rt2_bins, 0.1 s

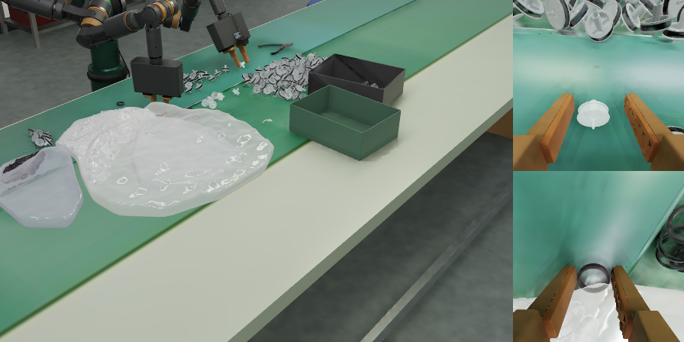R 540 -226 12, 2 0 -100, 93 38 1, 24. L 494 179 25, 50 3 -87, 6 -100 0, 35. Camera 1802 -1306 826, -55 65 -53, 77 64 0

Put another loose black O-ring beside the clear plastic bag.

0 128 128 128 128 128 128 184 128 128 128 128 128 128 133
